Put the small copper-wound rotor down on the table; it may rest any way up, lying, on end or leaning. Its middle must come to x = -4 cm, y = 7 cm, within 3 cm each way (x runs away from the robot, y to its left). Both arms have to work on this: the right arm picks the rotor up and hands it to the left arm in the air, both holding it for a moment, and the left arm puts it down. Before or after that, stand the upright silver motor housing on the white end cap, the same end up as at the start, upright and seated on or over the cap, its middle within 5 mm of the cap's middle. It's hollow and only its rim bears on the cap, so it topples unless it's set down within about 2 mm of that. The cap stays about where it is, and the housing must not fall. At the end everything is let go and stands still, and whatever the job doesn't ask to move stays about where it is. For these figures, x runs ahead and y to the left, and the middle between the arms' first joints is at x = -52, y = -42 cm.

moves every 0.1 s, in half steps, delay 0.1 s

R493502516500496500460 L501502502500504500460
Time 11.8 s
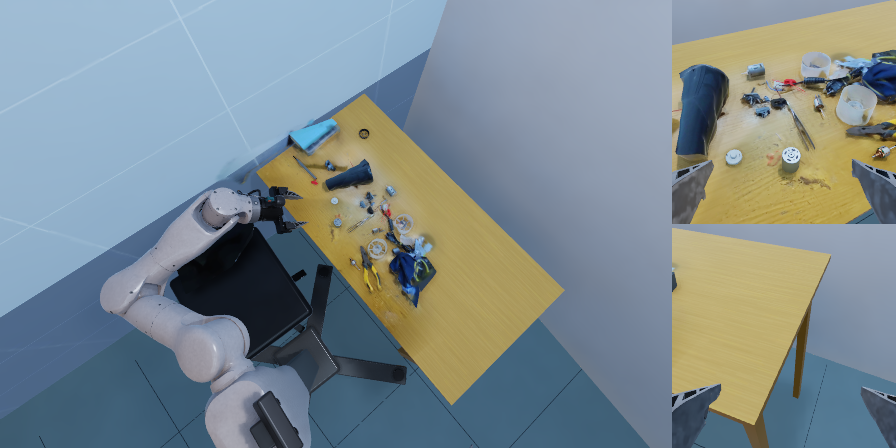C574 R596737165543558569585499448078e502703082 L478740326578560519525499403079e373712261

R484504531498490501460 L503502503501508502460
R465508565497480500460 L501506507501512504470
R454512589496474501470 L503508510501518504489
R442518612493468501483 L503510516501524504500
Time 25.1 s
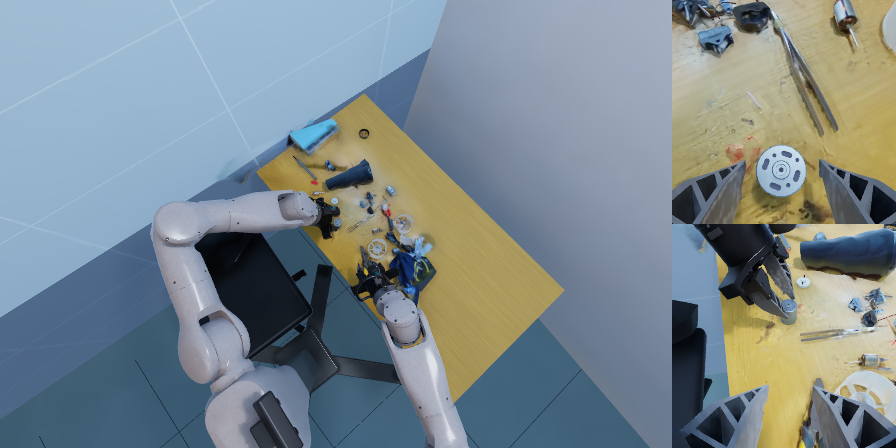C574 R522749288470567568591500541024e562697169 L503782328549586511521500402042e410683297

L500506500500500503460
L500500500500500500473
L500500500500500500473
L500500500500500500473
hold
L500482500
L500466500
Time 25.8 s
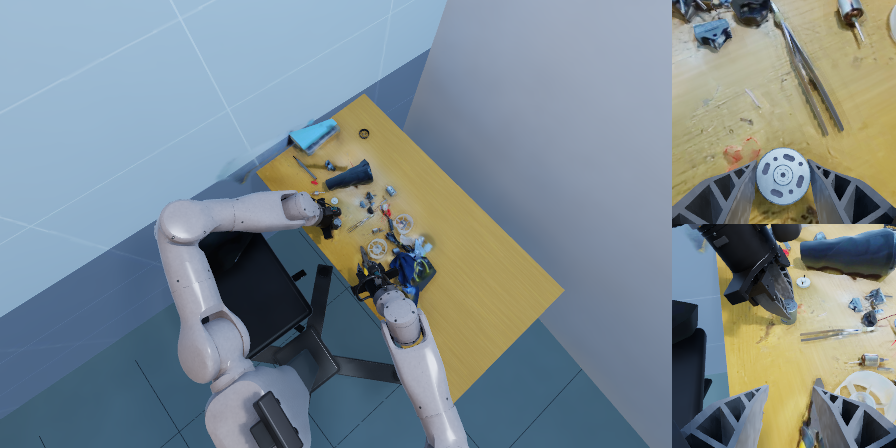C574 R522749288470567568591500541024e562697169 L503782328548587510521500402029e411683297

L495456512504500486490
L482458525507498474490
L464478538505494459490
L460490546507494448490
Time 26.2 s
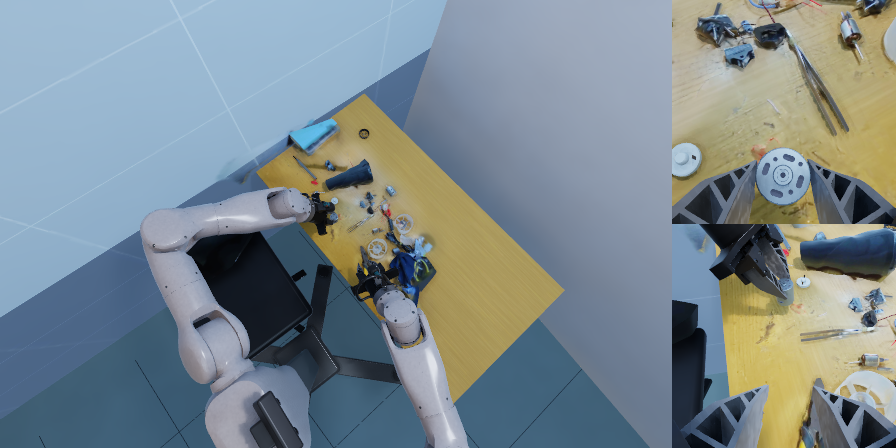C574 R522749288470567568591500541024e562697169 L500775332557581514520503402029e399692292

L448502556505490449490
L431510567504490461490
L441514554502494480490
L455516540
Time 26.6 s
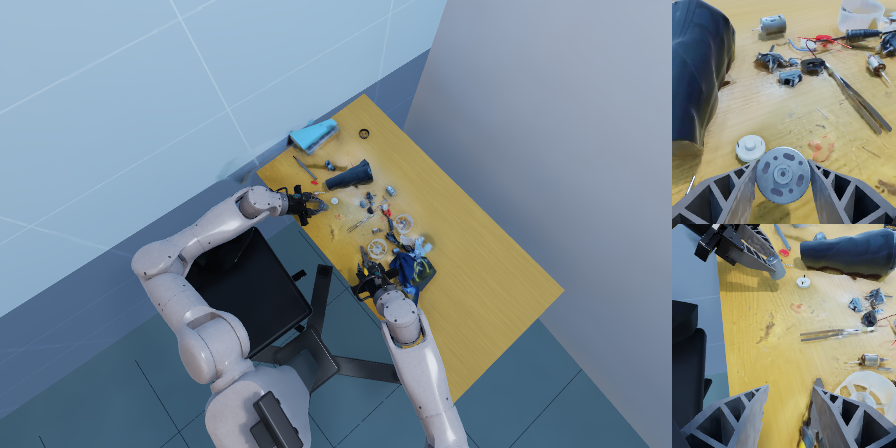C574 R522749288470567568591500541024e562697169 L488776344579558519524500403028e386715278

L482504520
L494502508
hold
hold
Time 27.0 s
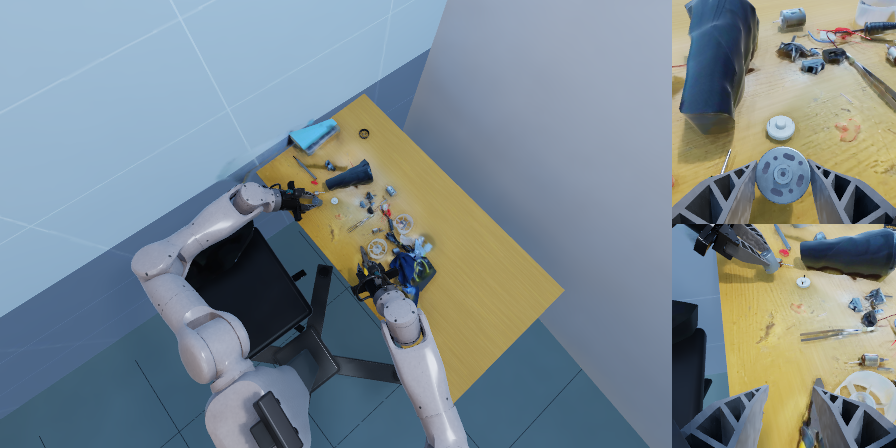C574 R522749288470567568591500541024e562697169 L486776347579558520525500403028e386716279

L517502504
L533504509
L547504513
L551506515
L543506514
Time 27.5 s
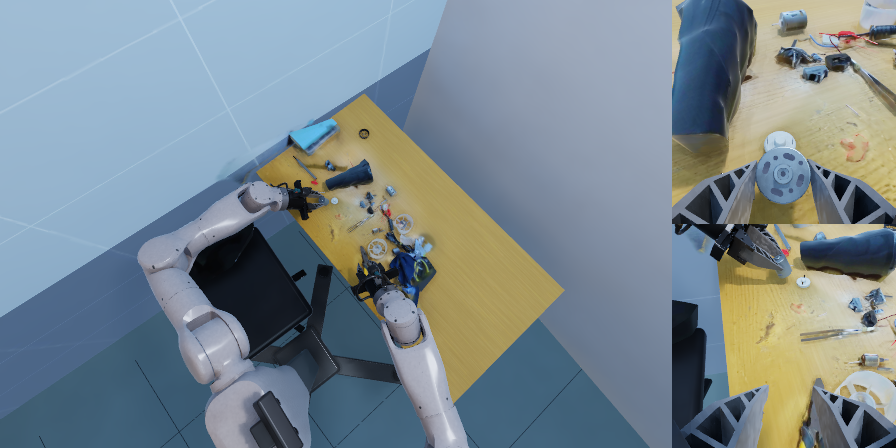C574 R522749288470567568591500541024e562697169 L494778349579558520525500403028e390715283

L534506511
L521508506
L513508503
L505508503
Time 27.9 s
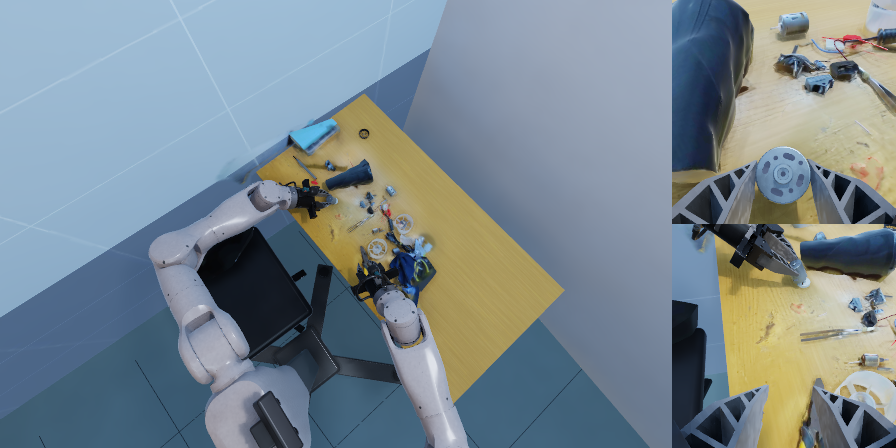C574 R522749288470567568591500541024e562697169 L498780350579558520524500403028e394717286

L504508502
L507504502
L510502502
L510500502499500506490
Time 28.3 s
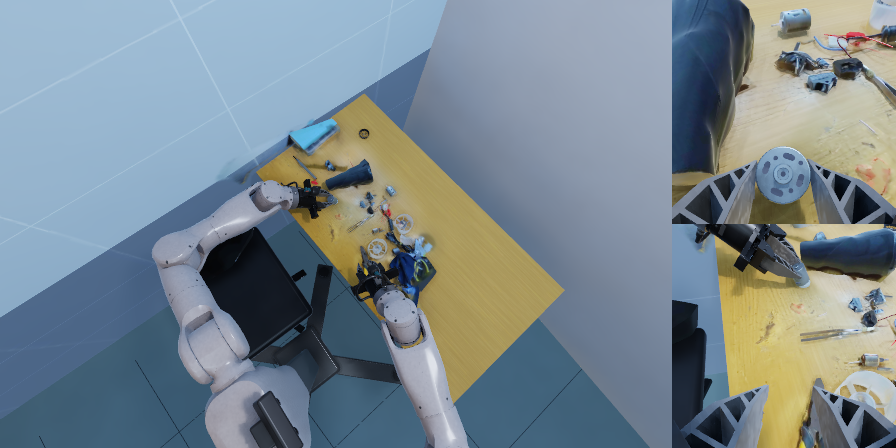C574 R522749288470567568591500541024e562697169 L499781351579558520524500403028e396719286

L508500501498500510490
L510496502496500514490
L510496502496500517490
L510496502497502518490
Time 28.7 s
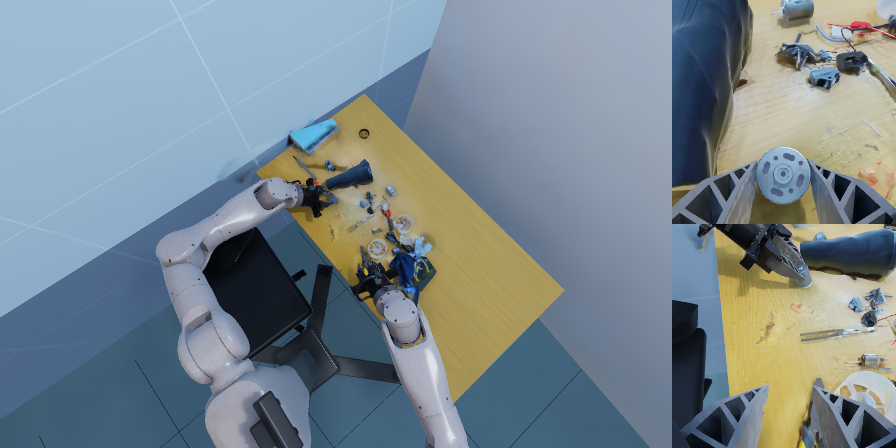C574 R522749288470567568591500541024e562697169 L500782351572566518525500403028e399719288

L510496502497502518490
L511498504497500518490
L513498503495500519490
L511498501494500518490
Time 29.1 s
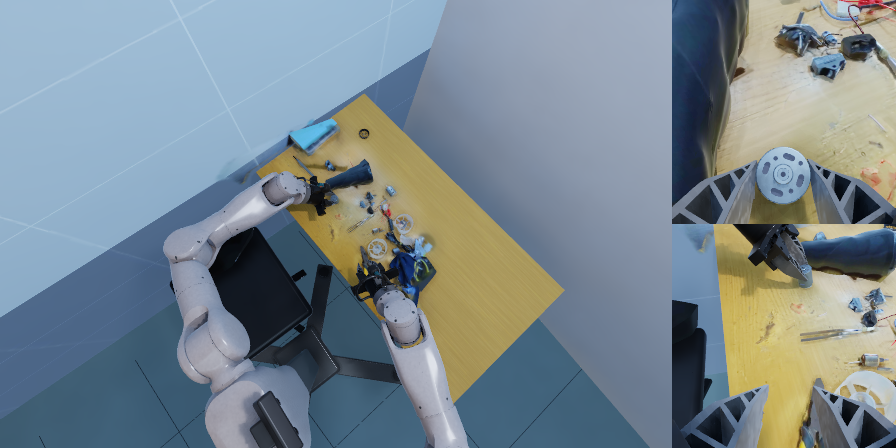C574 R522749288470567568591500541024e562697169 L501782351561578516524500403028e404719291

L511498501494500518490
L507502502495500519490
L504504502495500519490
L503502500499500511490
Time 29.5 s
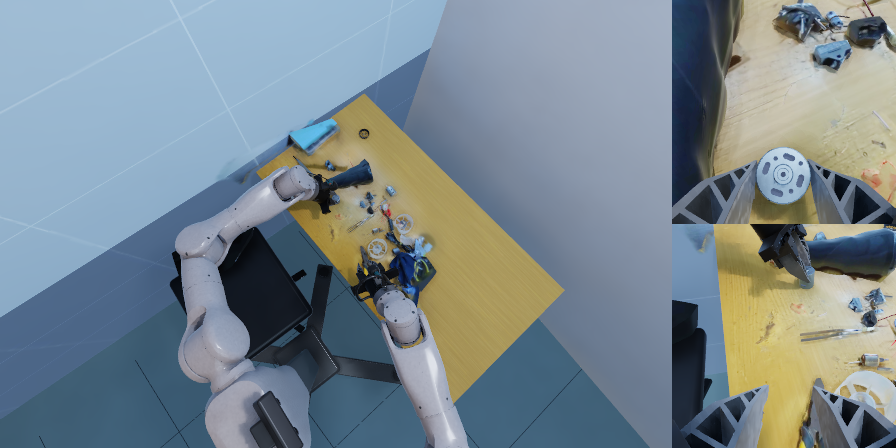C574 R522749288470567568591500541024e562697169 L502783351549586512524500403028e410720293

hold
hold
hold
hold
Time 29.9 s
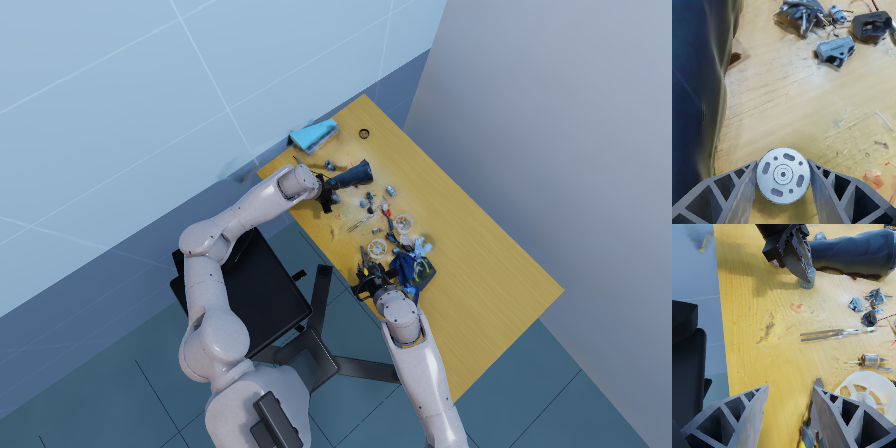C574 R522749288470567568591500541024e562697169 L502783351548587513524501403028e412720294

L500502497498500501514
L502502499498500501511
L493486498500500500508
L486466499
L475444497
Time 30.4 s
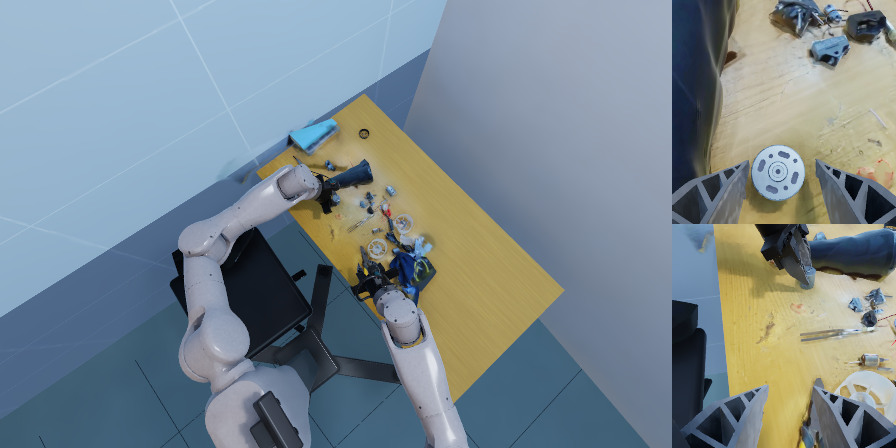C574 R522749288470567568591500541024e562697169 L501780351548587512524500403038e410718294

L469430494
L473438499
L482452500e477456501
L490476498e488470502
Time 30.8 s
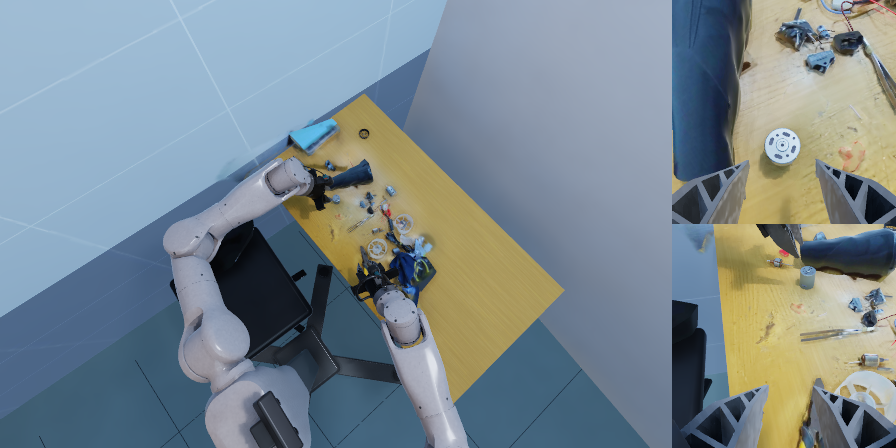C574 R522749288470567568591500541024e562697169 L496768349548587512524499403038e405712294

L493490504
hold
hold
hold
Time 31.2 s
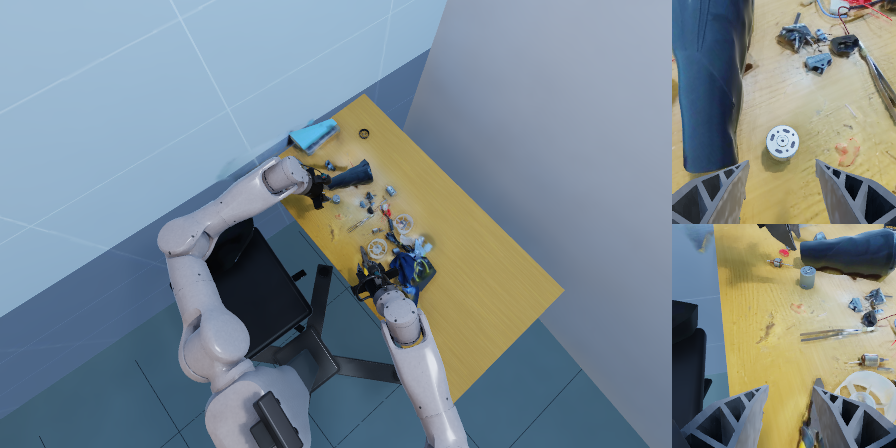C574 R522749288470567568591500541024e562697169 L495767350548587512524501403038e404709294

hold
hold
hold
hold
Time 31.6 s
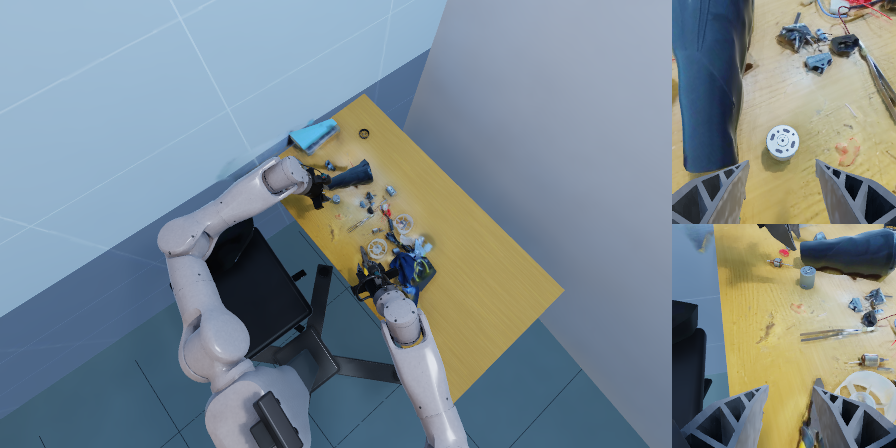C574 R522749288470567568591500541024e562697169 L495767350548587512524501403038e404709294

hold
hold
hold
hold
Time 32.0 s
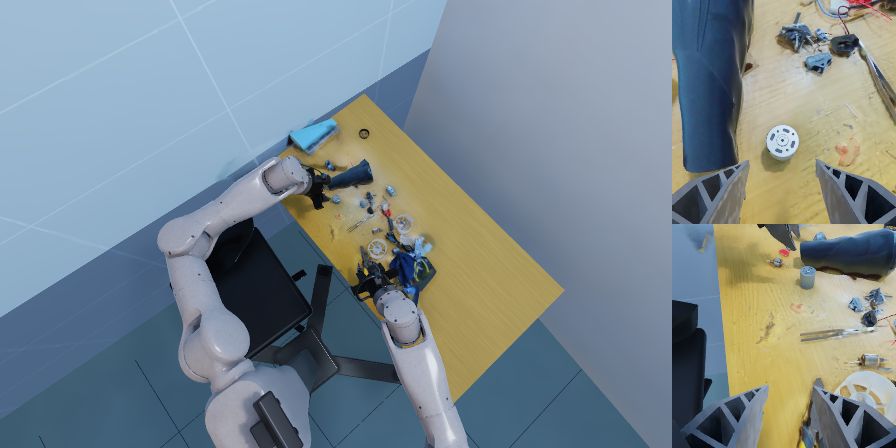C574 R522749288470567568591500541024e562697169 L495767350548587512524500403038e404709294

hold
hold
